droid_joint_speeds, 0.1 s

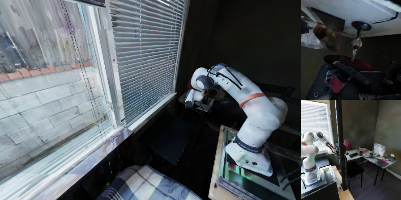R joints -17 61 -29 -95 -120 140 158, 604 468 120, 96 13 -26, -20 95 -24, 85. Camera -662 238 777, 70 48 -52, 57 -82 2

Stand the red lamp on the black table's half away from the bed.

[0.01, 0.04, -0.02, 0.02, -0.01, -0.01, 0.04, 0.00]
